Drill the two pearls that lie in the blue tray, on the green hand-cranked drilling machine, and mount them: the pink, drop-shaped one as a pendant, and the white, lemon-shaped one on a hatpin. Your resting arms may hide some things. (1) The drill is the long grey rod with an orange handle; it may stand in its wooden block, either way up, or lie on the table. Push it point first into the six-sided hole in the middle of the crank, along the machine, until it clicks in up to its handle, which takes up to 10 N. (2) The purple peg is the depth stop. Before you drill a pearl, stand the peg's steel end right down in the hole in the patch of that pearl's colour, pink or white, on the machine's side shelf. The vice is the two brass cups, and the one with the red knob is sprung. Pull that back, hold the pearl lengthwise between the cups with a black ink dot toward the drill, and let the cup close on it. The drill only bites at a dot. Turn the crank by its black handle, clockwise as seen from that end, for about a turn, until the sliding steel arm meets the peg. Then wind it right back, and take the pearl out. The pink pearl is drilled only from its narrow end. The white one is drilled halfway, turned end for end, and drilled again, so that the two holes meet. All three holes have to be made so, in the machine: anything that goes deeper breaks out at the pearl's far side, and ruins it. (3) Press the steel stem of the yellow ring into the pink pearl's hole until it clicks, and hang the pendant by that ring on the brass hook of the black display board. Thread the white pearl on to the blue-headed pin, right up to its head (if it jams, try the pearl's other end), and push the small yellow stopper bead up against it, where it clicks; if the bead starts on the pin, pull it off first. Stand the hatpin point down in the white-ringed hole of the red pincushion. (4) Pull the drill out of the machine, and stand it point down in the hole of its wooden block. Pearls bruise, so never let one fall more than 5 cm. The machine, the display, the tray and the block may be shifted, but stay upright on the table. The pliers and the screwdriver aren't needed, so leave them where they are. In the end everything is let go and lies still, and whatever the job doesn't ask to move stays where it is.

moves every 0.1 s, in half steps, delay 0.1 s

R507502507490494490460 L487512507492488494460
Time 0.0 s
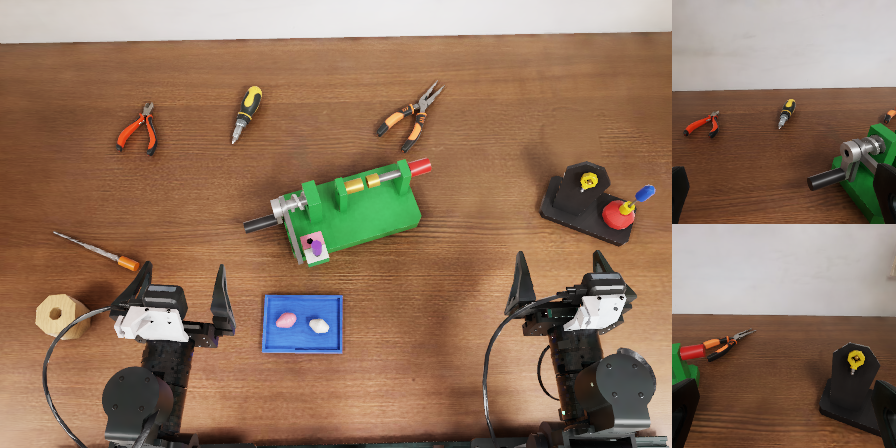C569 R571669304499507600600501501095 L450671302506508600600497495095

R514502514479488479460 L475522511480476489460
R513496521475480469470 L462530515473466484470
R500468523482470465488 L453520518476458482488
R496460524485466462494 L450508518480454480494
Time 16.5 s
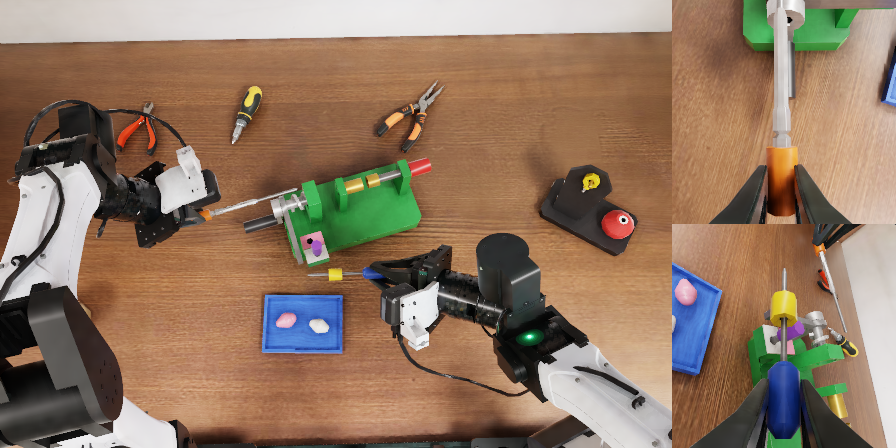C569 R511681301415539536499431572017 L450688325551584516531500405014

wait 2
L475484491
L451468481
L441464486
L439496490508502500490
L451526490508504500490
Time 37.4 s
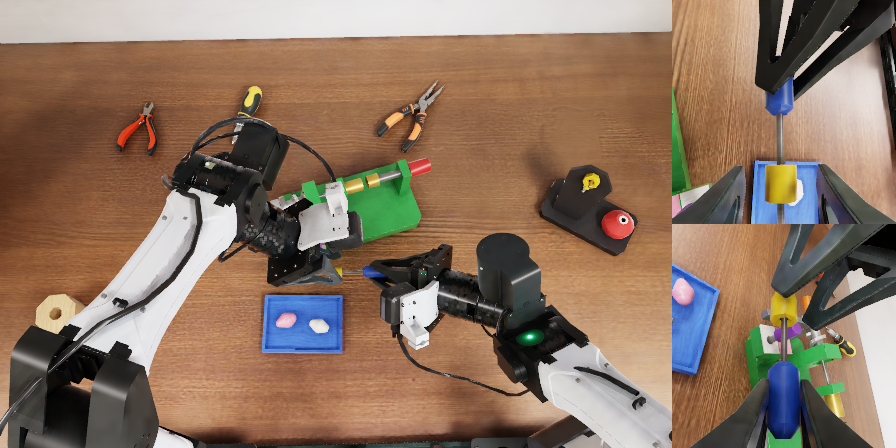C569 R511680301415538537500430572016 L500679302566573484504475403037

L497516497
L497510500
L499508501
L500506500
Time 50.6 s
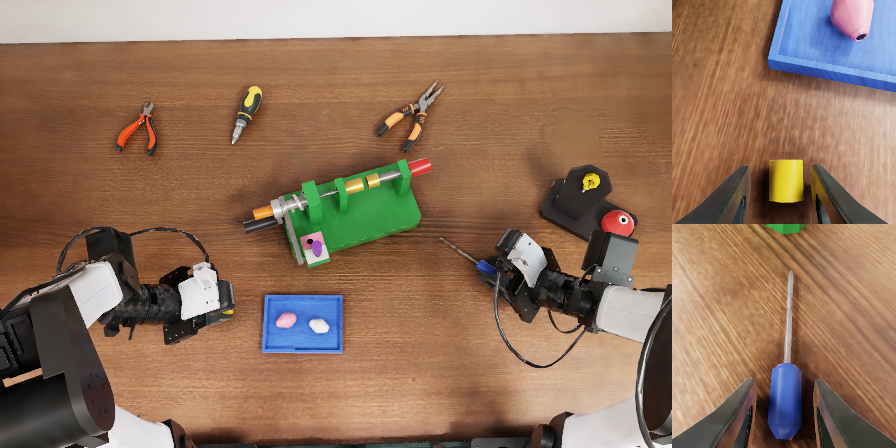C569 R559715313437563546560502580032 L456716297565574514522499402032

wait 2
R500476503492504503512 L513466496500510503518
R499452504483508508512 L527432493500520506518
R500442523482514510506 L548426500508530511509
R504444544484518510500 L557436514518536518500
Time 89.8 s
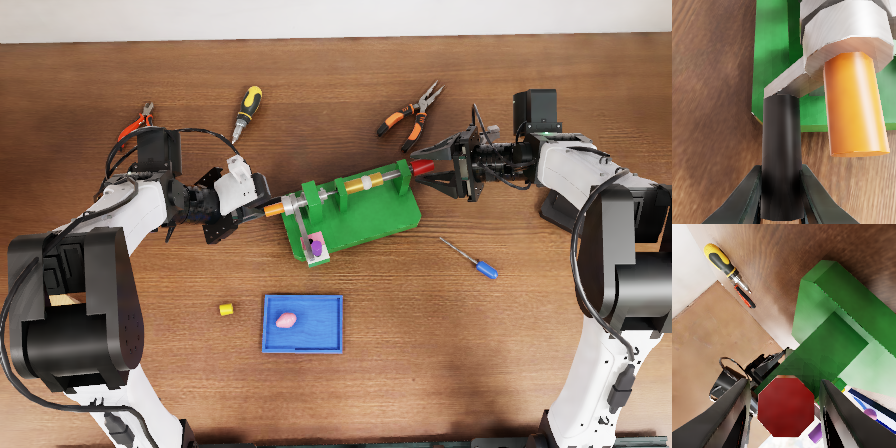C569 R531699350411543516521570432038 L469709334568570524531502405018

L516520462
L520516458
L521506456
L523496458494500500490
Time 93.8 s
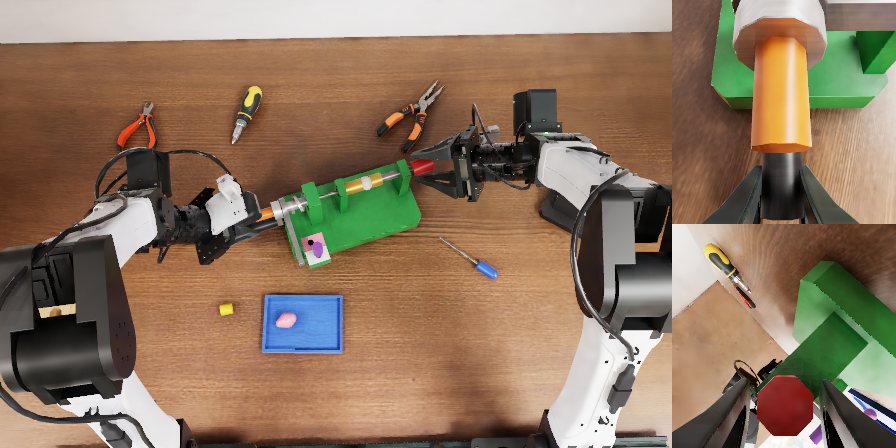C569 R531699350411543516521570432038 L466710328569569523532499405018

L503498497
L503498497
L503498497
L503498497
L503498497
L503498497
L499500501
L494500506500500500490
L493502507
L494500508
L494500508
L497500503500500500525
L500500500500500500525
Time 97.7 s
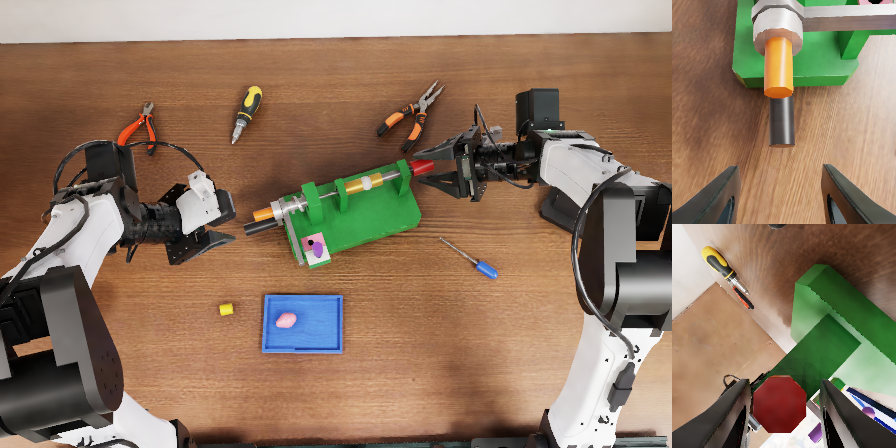C569 R532699350412544516522569430038 L458699326566571525532503405042

R499498504 L538450504497496520500
R500498503 L555454510494494520500
L562468512493490521500
L565482512490488521500
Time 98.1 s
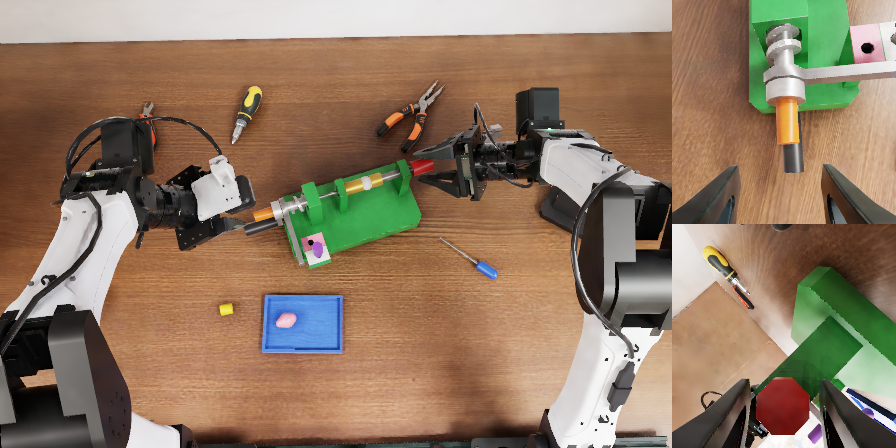C569 R532699351412544516522569432038 L465689328558577527528512405042

L565494514491484523500
L566502521494484523500
L566506521496484524500
L566510524496482524500
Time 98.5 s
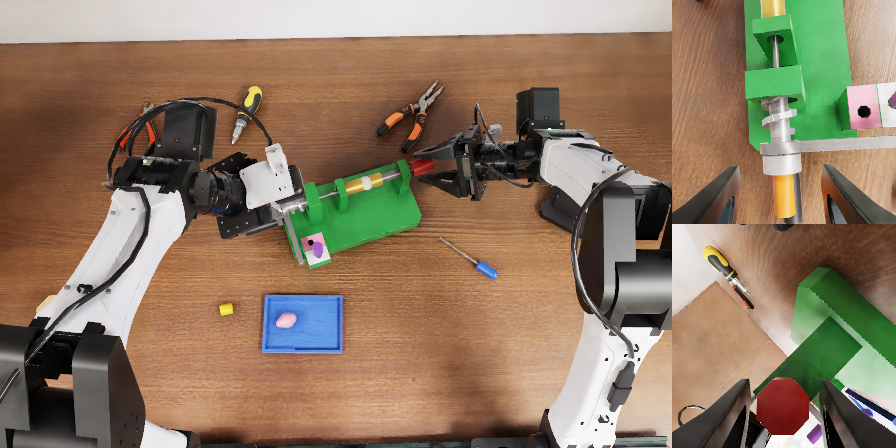C569 R532699351412544516522570432038 L479685330550582527527515405042

L565520526496482524500
L564532527493482524500
L562536526491482525500
L562532526493484527500
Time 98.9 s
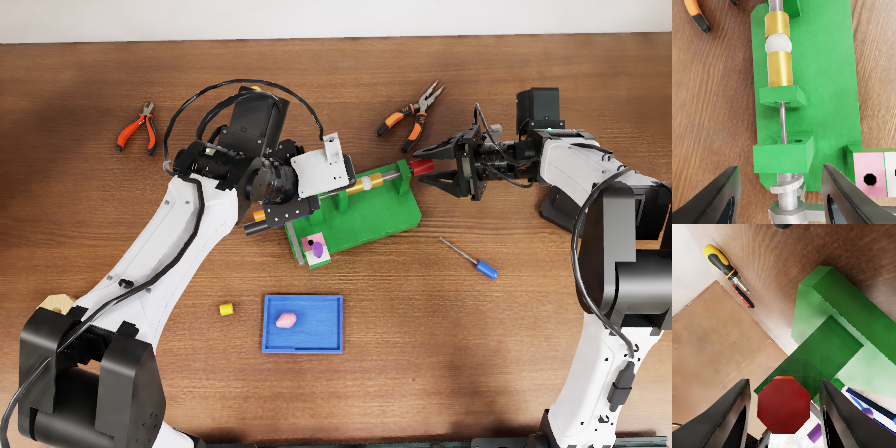C569 R532699351411543516522570432038 L492683334540586531527521406042

L554532520494484525500
L535532516493484521500
L523540514493486518500
L520544514493486518500
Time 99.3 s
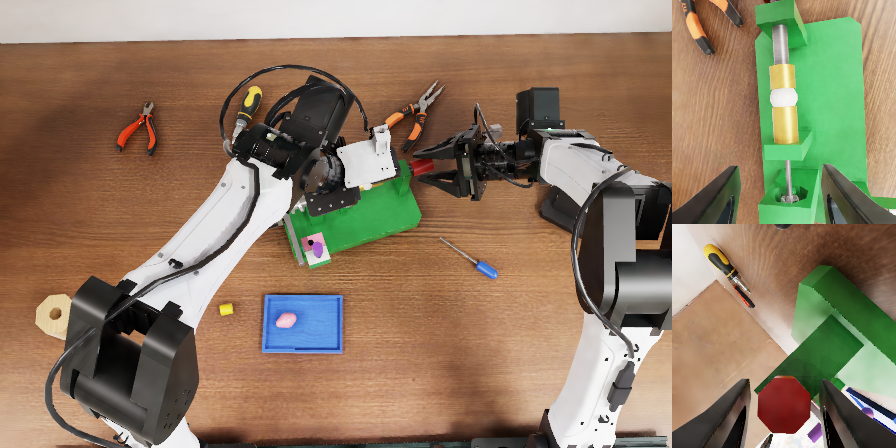C569 R532699351411543516522570432038 L503683338531589533527525407042

L520548511493490516500
L517548506493490516500
L510544504493492513500
L510540504493492513500
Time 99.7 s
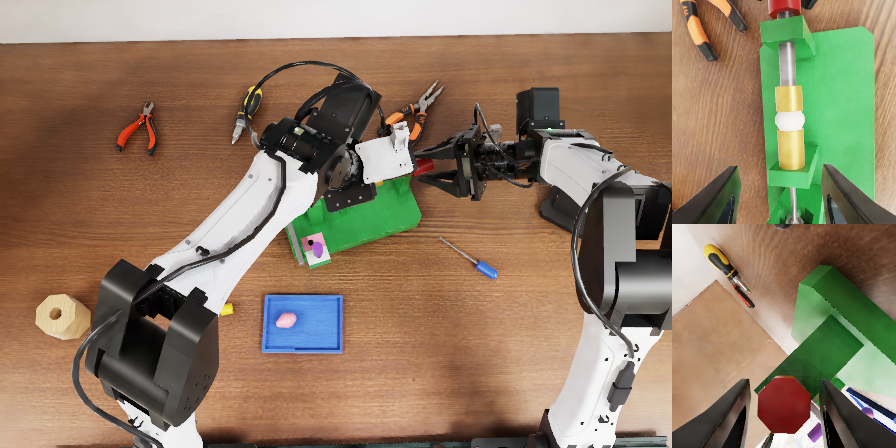C569 R532699351411543516522570432038 L507685340526590534528527408042

L508540503491492511500
L508542503491492511500
L510544501491492511500
L506542500493494510500
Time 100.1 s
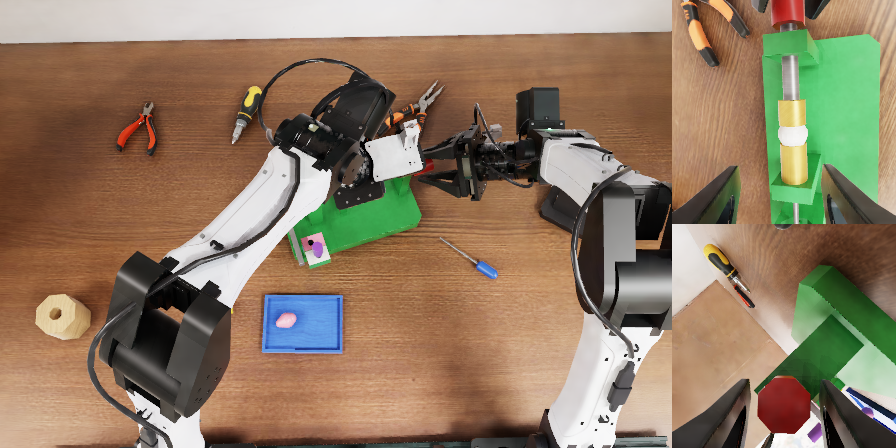C569 R532699351411543516522570432038 L510686341524591535528528408042

L500538497491494508500
L496536496491494508500
L497536497493494507500
L496538496491494508500
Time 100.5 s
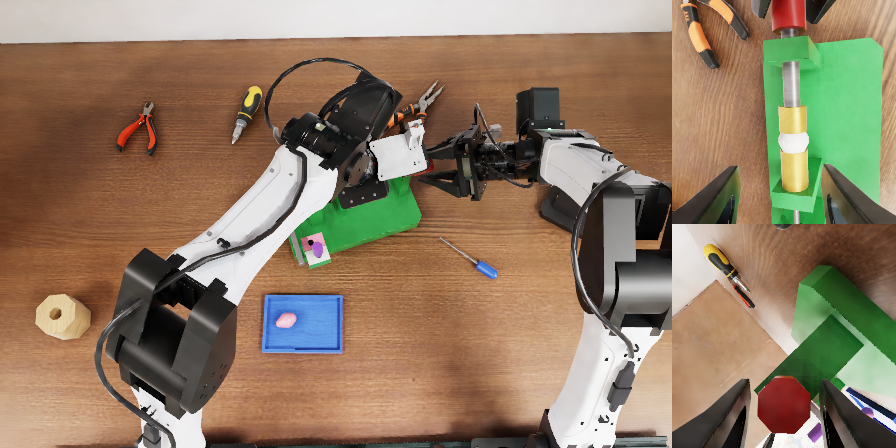C569 R532699351411543516522570432038 L511686342523591535528528408042

L497538494490494507500
L497532494491496506500
L499516499
hold
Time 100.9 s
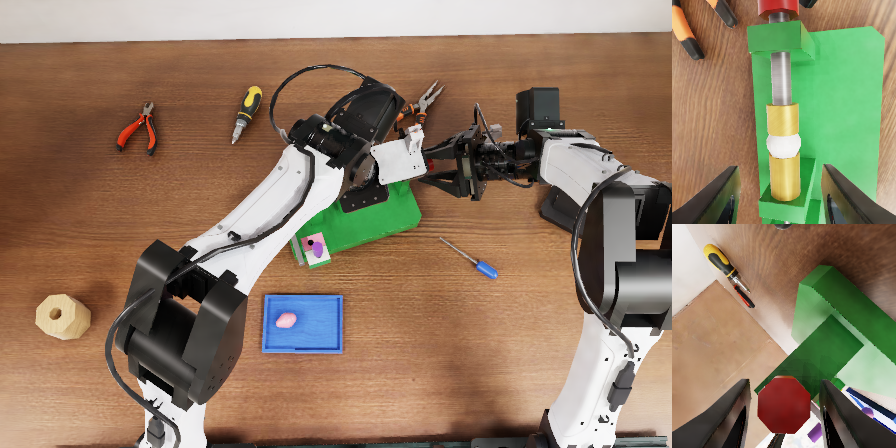C569 R532699351411543516522570432038 L510691341520593532529526408042

hold
hold
hold
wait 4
R500500500500500500471 L503514503
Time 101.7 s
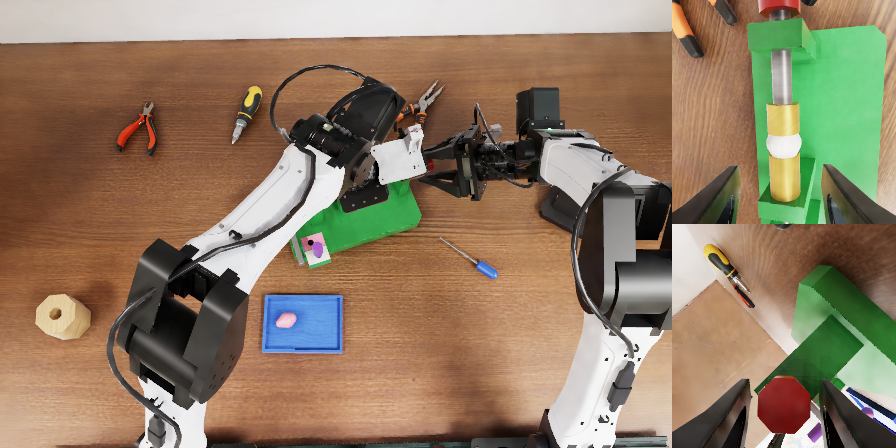C569 R532699351411543516522570432038 L510691341519593532530526408042

R500500500500500500471 L504524507
R500500500500500500486 L506532509500498500500
R499500501500500500488 L504532507
R499500501500500500488 L503528503
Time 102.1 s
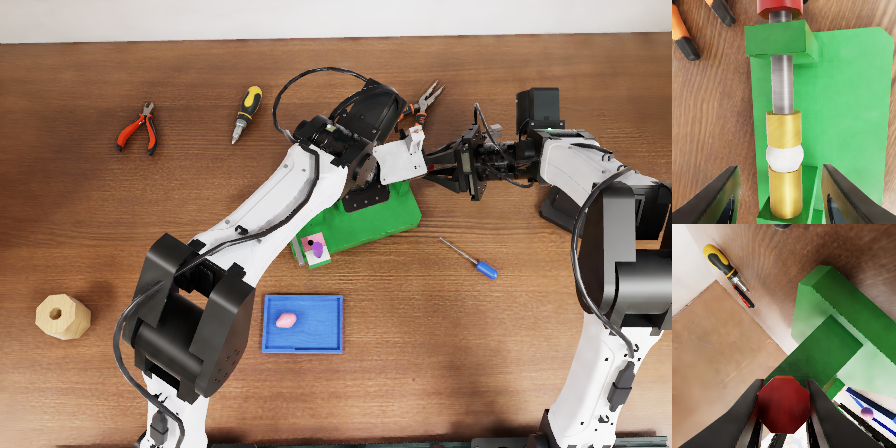C569 R532699351411543516522570432022 L511694342519593532530526408042

R500500500500500500488 L501524501
L499526499
L499528499
L497526497
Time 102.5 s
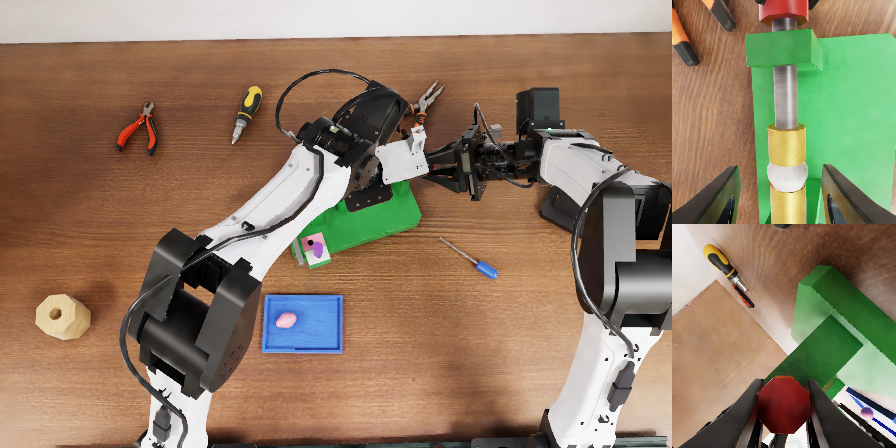C569 R532699351411543516522570432022 L512696344520592533530526408042

L496526496
L496526496
L494524494
L493522493
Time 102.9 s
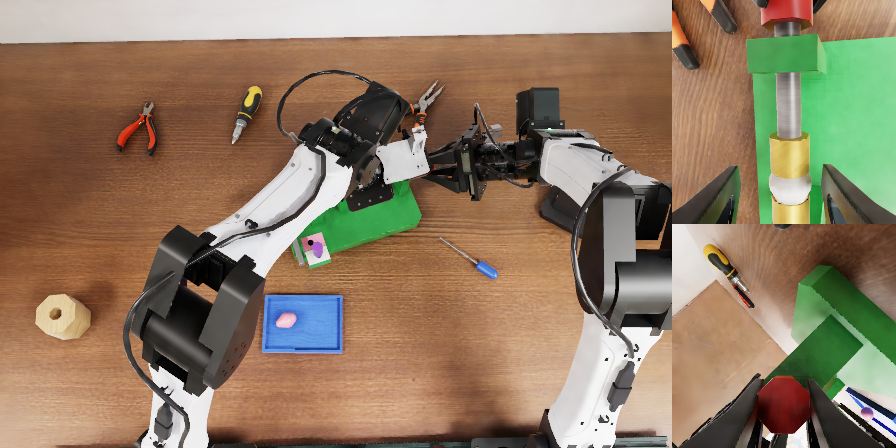C569 R532699351411543516522570432022 L512697344520592533530526408042

L493520493
L493518493
L494514494
L497508497
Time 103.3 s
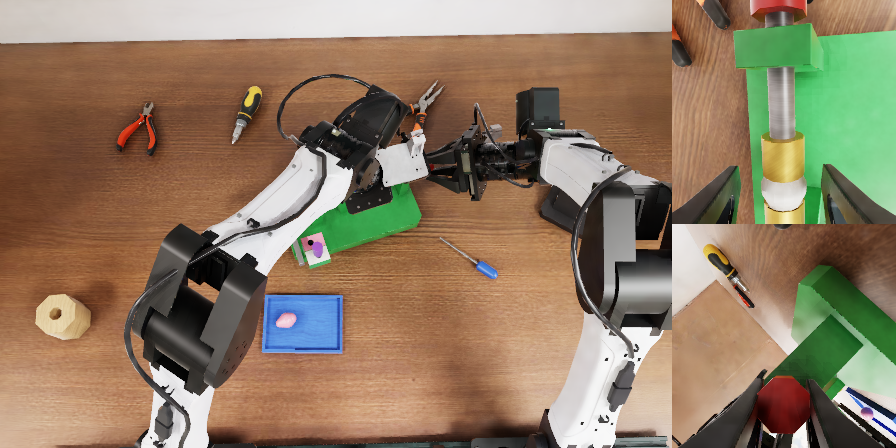C569 R532699351411543516522570432022 L512699344519593532530526408042

L499504499
hold
hold
hold
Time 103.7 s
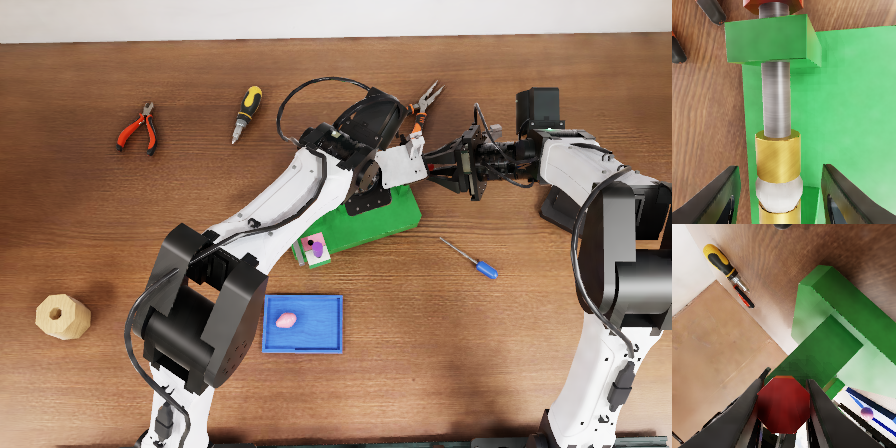C569 R532699351411543516522570432022 L512699343519593532530525408042

L500500500500500500467
L500500500501500501467
L500500500501500501485
L500500497500500500489
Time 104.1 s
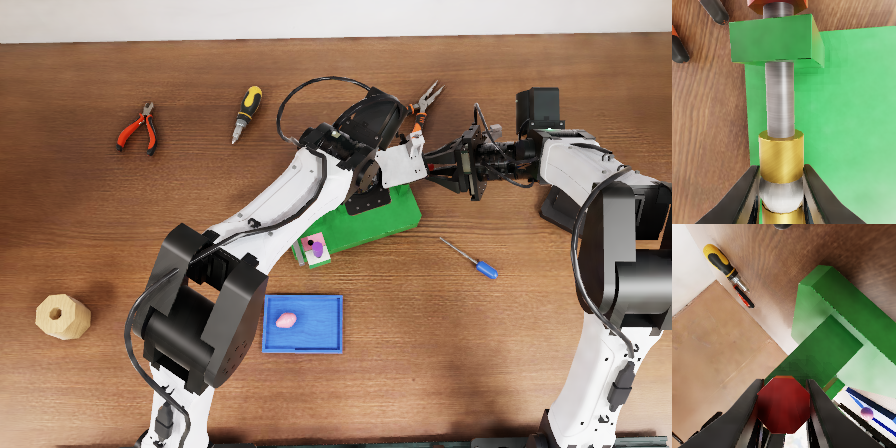C569 R532699351411543516522570432022 L511699344518593533531526408021

L500500497500500500489
L500500497500500500489
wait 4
R508502506 L500496500
R518502510 L499490501
R527504513501500499490 L499490501
R537506517 L499490501
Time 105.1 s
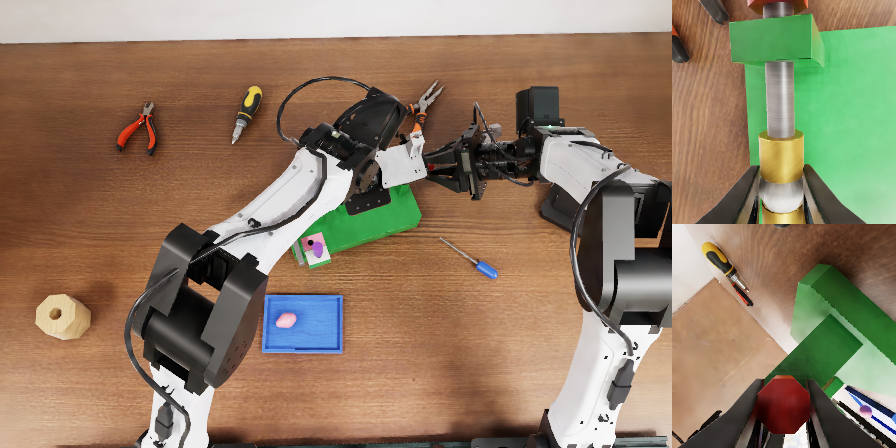C569 R532699351411543514523569432022 L511699344518593533531526408021

R544506521503506494490 L506492503
R552508524504508493490 L511494506
R555510527506508492490 L517496506
R559510529506508492490 L523498509
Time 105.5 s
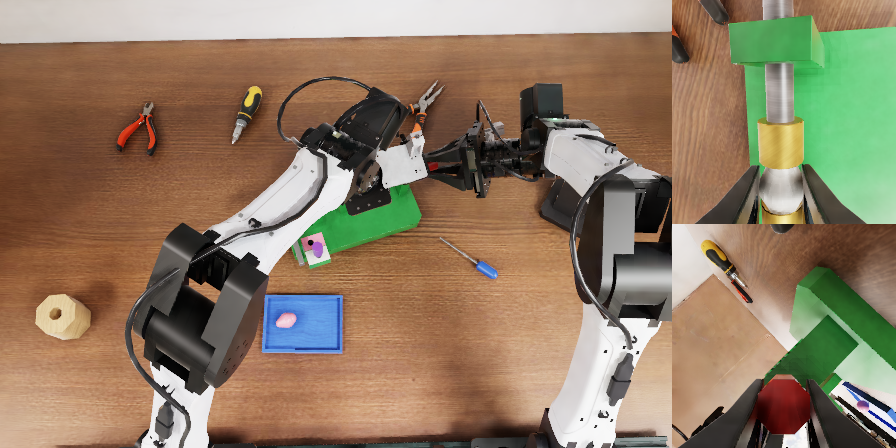C569 R534699351410542512523569432022 L512700344518593533531526409021

R556512529506508492490 L518494507
R554514528506508489490 L511492506
R552514527506508489490 L507488504
R554514528506510489490 L507488504
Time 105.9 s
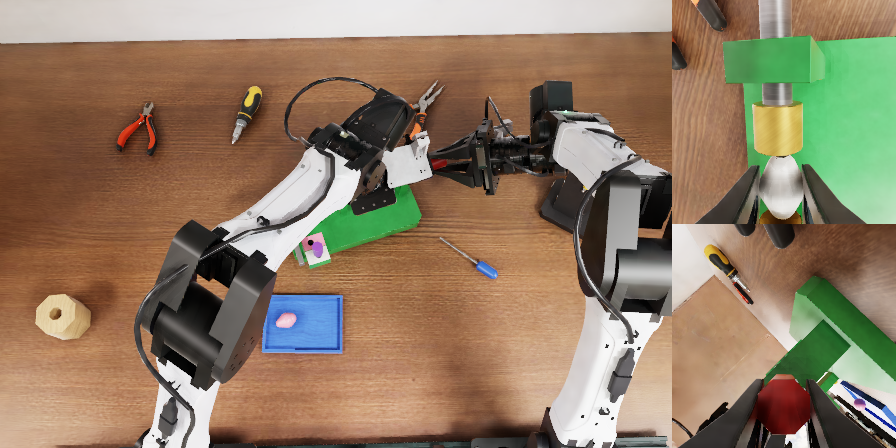C569 R538699352410542512523569432022 L513701345517593533531527409021

R554516528507510487490 L507488504
R555516530507510487490 L508488503
R555516530507510487490 L507488504
R552516530507510487490 L507488504
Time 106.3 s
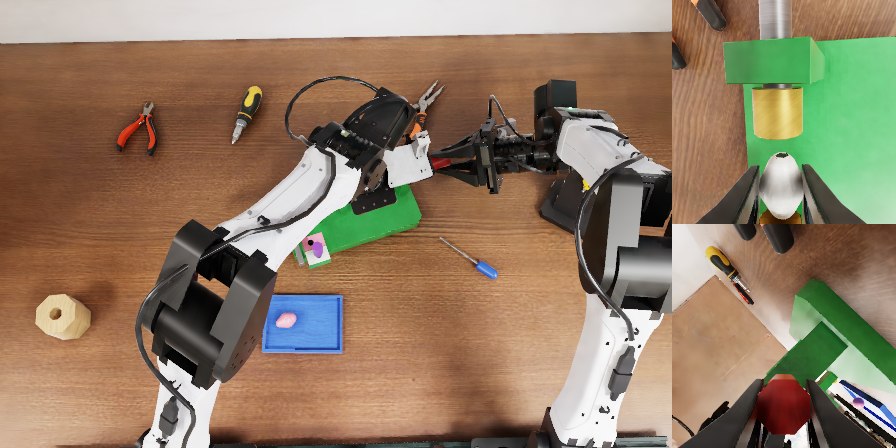C569 R539699353410542512523569432022 L513700345517593533531526409021

R552516530507510487490 L506492503
R552514530507512487490 L503496500
R552516530507512487490
R552516530506512486490
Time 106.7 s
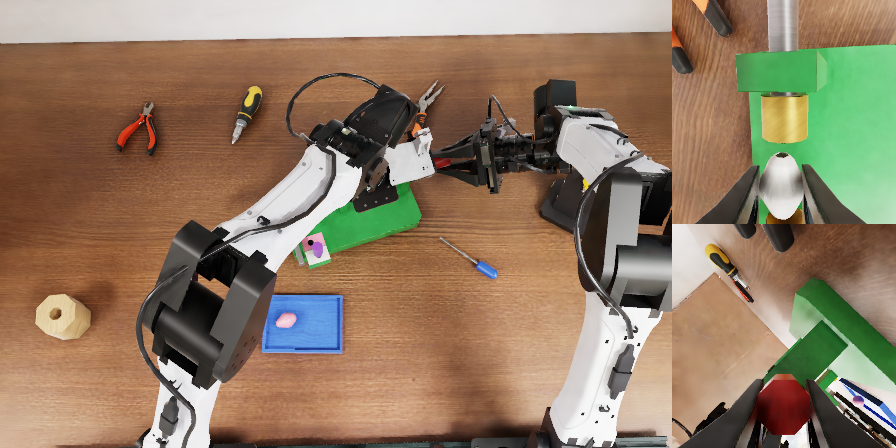C569 R539699353410541511523569432022 L514699345518593533531527409021

R552516530506512486490
R552516530507512487490
R552516530507512487490
R552516530506512486490 L501500501
R552516530506512486490 L504500501
R552516530507512487490 L504494501
R552516530506512486490 L504490499
R552516530506512486490 L503486497
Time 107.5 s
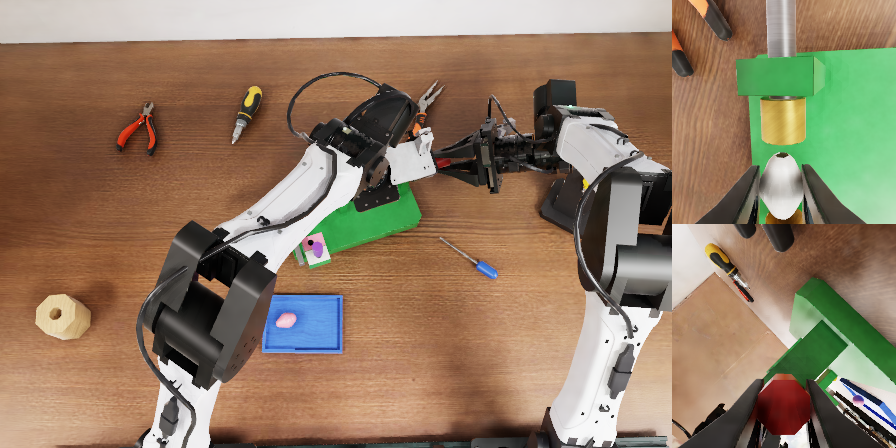C569 R539699353409541511523569432022 L515699345518593533531526409021

R552516530506512486490 L503484497
R552516530506512486490 L504462493
R552516530506512486490 L506442492
R552516530506512486490 L507446496
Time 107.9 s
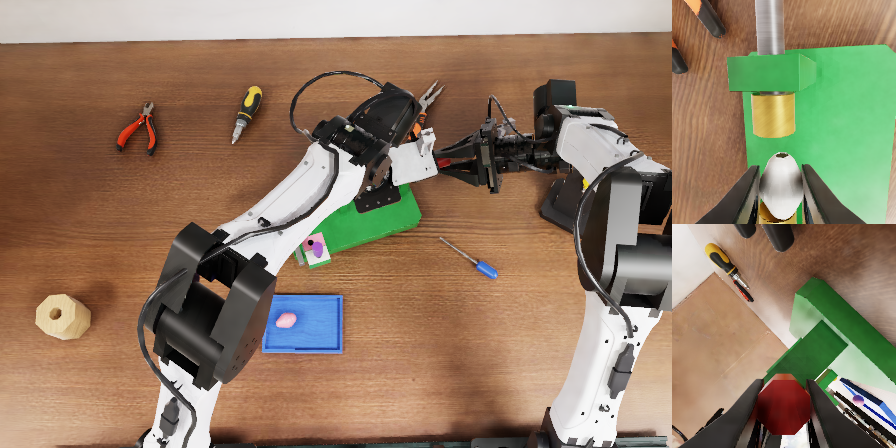C569 R539699353409541511523569432022 L515697343517594530530524408021

R552516530507512484490 L507454504507498496490
R552516530507512484490 L501464504507498496490
R552516530506512486490 L500466506508498497490
R552516530506512486490 L499468504508500497490
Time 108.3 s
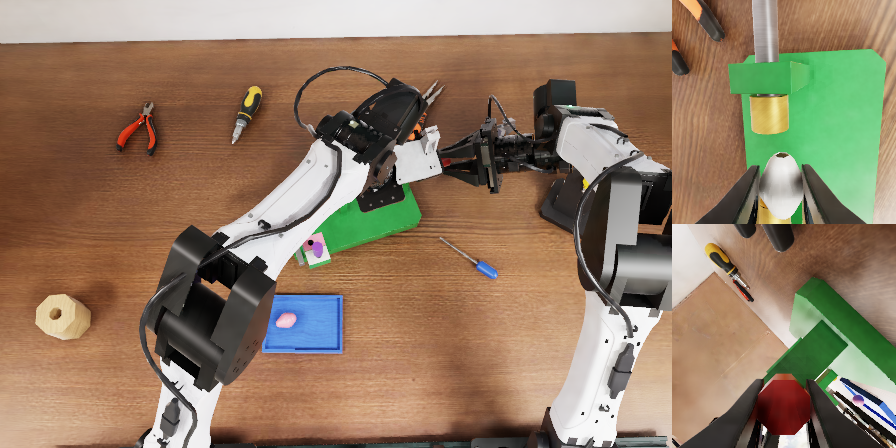C569 R539699353409541511523569432022 L515695342517594530530524408021

R552516530507512484490 L499468504508500497490
R552516530507512484490 L499470504508500497490
R552516530507512484490 L499478504506500497490
R552516530507512484490 L497492503
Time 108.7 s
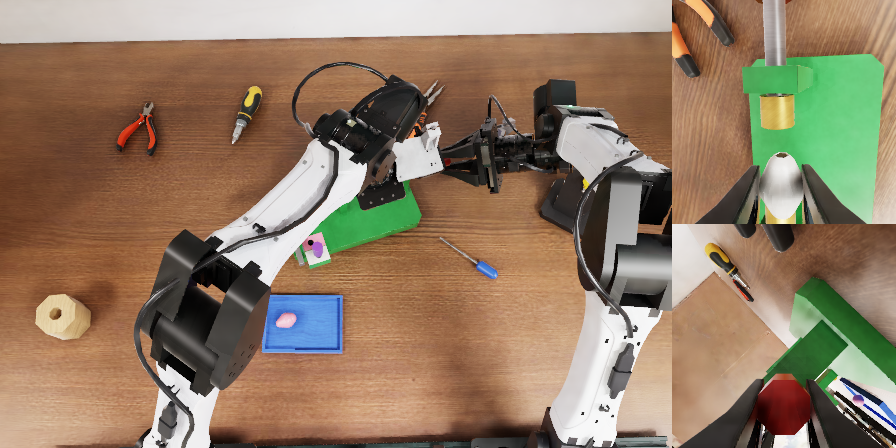C569 R539699353409541511523569432022 L516692343518593532530526408021

R552516530506512486490
R552516530506512486490 L497506500
R552516530507512484490 L497506500
R552516530507512484490 L496506499
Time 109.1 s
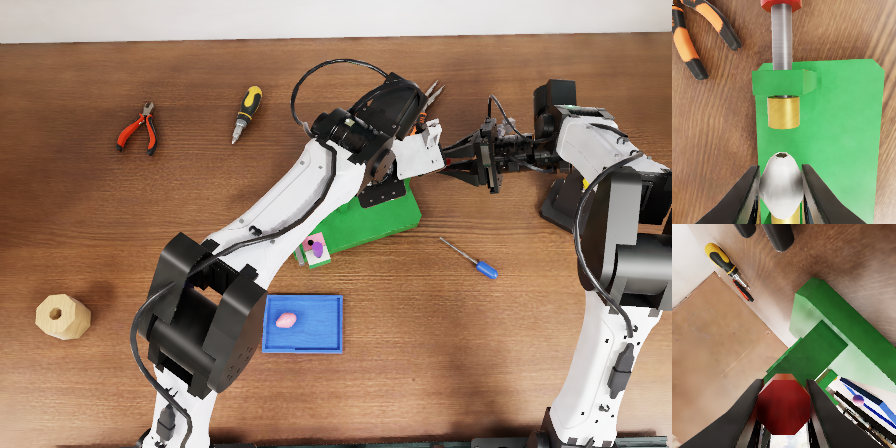C569 R539699353409541511523569432022 L516691343519593533531526408021

R552516530507512484490 L496506499
R552516530506512486490 L496506499
R552516530507512484490 L499506499
R552516530507512484490 L499504499
R552516530507512484490 L497504500
R552516530507512484490 L497504500
R552516530507512484490
R552516530507512484490
R552516530507512484490
R551518526506512486490 L492494472497510503490
R549520521503512486490 L482484445494520503490
R548522520503512486490 L479474439494524500490
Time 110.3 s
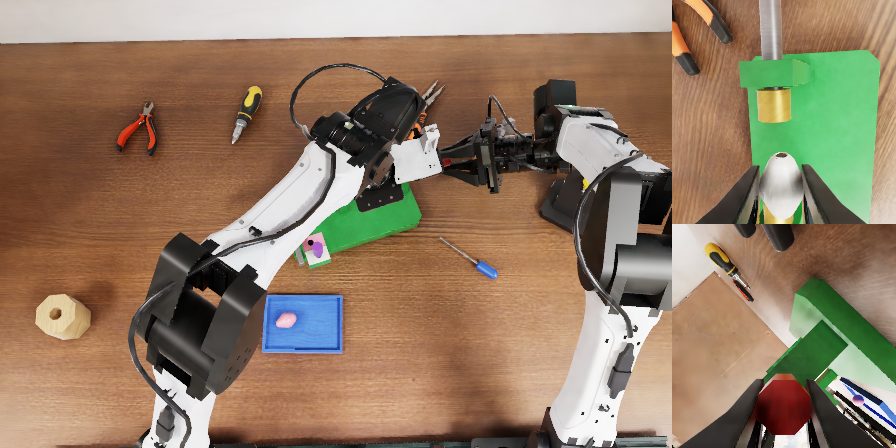C569 R539699353409541511523569432022 L514692340518593531528525408021

R548522520503512486490 L480470432494530497490
R548522520503512486490 L478482424492534497490
R548522520503512486490 L475496418489536500490
R549522521503512486490 L475500415486538500490
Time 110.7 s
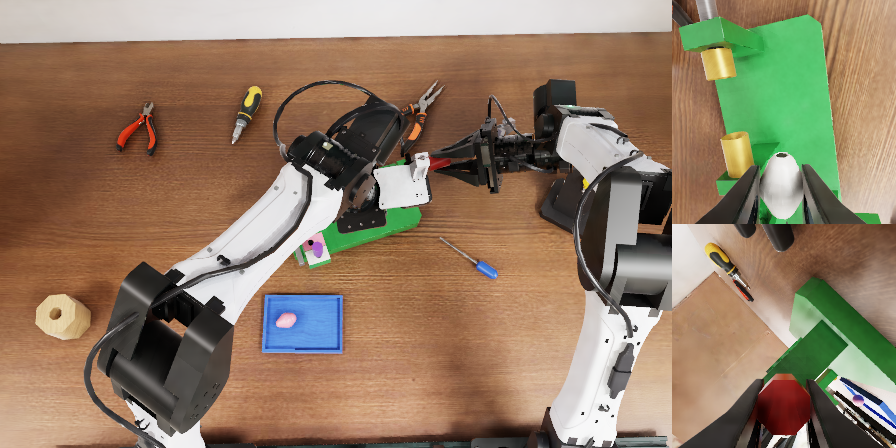C569 R539699353409541511523569432022 L510689329521594526515523404021

R548522520503512486490 L475498412486540500490
R548522520503512486490 L476496416487538499490
R549522521503512486490 L475498418489538497490
R549522521503510486490 L475500415489538497490
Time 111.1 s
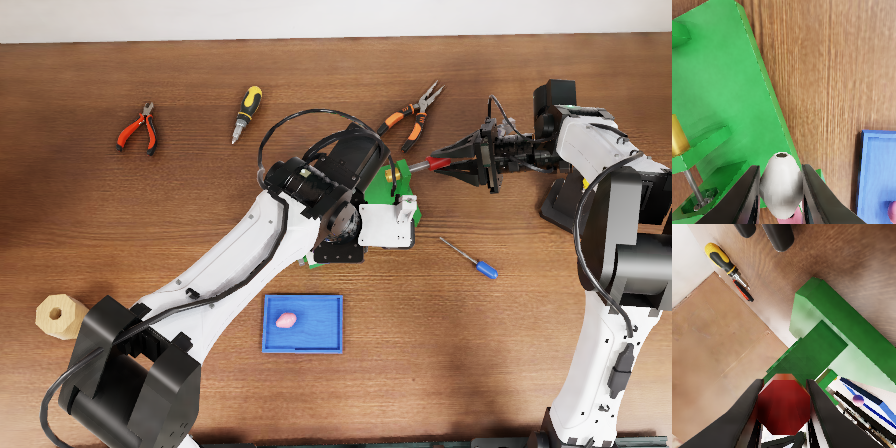C569 R539699353409541511523569432022 L505689316523596516497517402022

R548522520503510486490 L473502416487538499490
R549522521503512486490 L475514421486538497490
R549522521503512486490 L476528422486538497490
R549522521503512486490 L476538425484536499490
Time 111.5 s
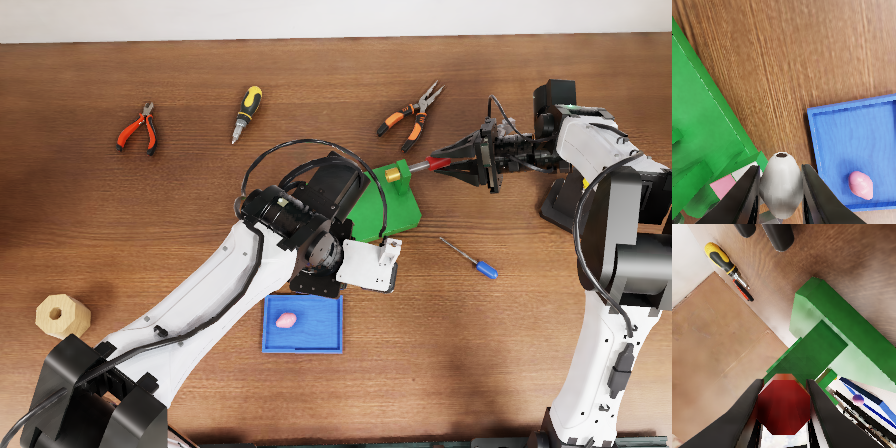C569 R539699353409541510523569432022 L500690303525597507479512403022

R549522521503512486490 L480548435486536497490
R548522520503512486490 L486556446489536497490
R548522520503512486490 L487558453489534497490
R548522520503512486490 L493540467490526496490
